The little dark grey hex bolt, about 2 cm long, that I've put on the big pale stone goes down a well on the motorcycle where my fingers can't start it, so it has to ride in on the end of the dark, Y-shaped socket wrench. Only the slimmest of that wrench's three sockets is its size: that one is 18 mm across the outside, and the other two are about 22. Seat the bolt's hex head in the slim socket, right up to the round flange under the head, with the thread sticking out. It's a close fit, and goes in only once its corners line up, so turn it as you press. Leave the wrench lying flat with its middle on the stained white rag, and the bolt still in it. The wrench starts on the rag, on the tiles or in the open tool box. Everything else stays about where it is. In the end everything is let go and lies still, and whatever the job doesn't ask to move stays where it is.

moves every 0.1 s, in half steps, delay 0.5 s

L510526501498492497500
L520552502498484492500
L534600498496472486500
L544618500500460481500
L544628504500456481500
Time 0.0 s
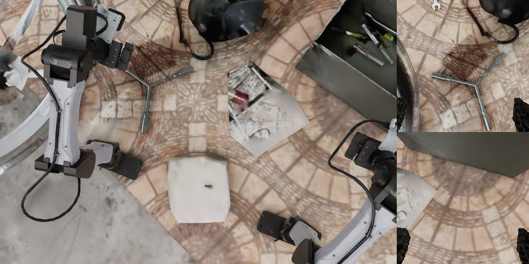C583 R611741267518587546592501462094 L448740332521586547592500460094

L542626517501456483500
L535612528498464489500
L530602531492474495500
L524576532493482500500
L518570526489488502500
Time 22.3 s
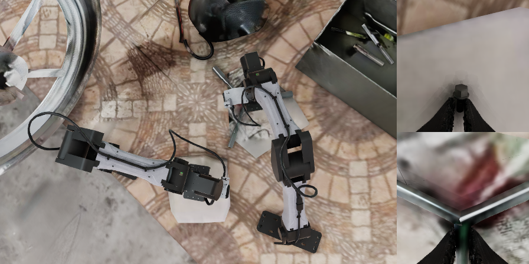C583 R547821313501600500482501598012 L508804242533594495483501401005

hold
R501478490 L494478501
R503456477 L490454503
R510418450 L490432499495464515496
R517378423 L498408492488426523496
R523346405 L510420485488388530496
R521326406509500504490 L499460491491366543496
R521330402512504505490 L488498507497368546496
R522348389509506504490 L483506519504378542496
R515380384505530501490 L492500533508408525496
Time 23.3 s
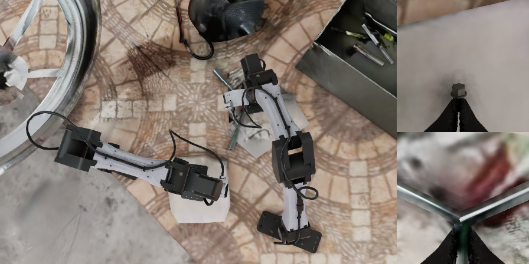C583 R549817304503600495482506598012 L509794240529596496500496400005

R505402388503554501490 L506496541508436514496
R490454432503564501490 L502496538507460508496
R477496474505562501490 L502496531508474505496
R480522505508546502490 L500496523508484505496
R483530522511530503490 L501496518507490503496
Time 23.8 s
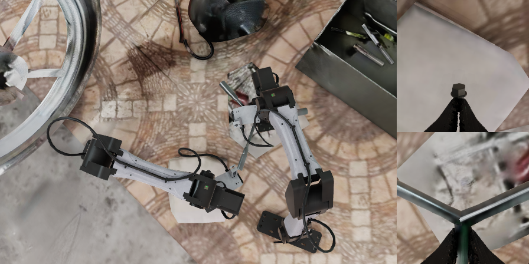C583 R553793288502600498484502599012 L512793238509600503558497419005

R486516531515518505490 L503496517507492503496
R486506531515512505490 L503496517507492503496
R488494526515508505490 L503496517507492503496
R489490521515506505490 L503494517507494503496
R491490520512506505490 L503494517507494503496
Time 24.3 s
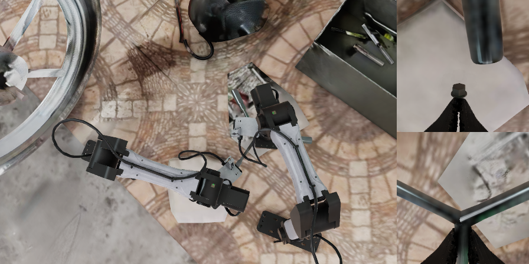C583 R552792278503600493512506599012 L512793240506600505569499428005

R491490520512506505490 L503494517507494503496
R490490518512504505490 L503496517507494503496
R490490518512504505490 L502496515507494503496
R490490518512504505490 L502496515507494503496
R490490518512504505490 L503496517507494503496
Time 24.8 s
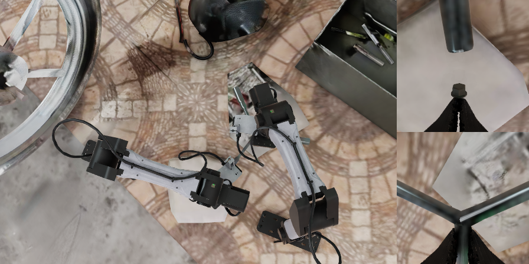C583 R551794280503600494515505599012 L512793240506600505569499428005

R490490518512504505490 L503496517507494503496
R491490517512504505490 L502496515507494503496
R491490512509504504490 L503496517507494503496
R493490509508502502490 L503496517507494503496
R496490505507500503490 L502496515507494503496
R498490504 L503496517507494503496
R498490504 L503496517507494503496
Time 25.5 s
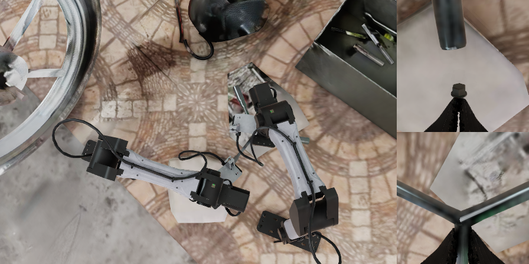C583 R551794281502600497516503599012 L512793240506600505569499428005

R498490501 L502496515507494503496
R498490501 L502496515507494503496
R498490501 L503496517507494503496
R498488501 L503496517507494503496
R498488501 L503496517507494503496
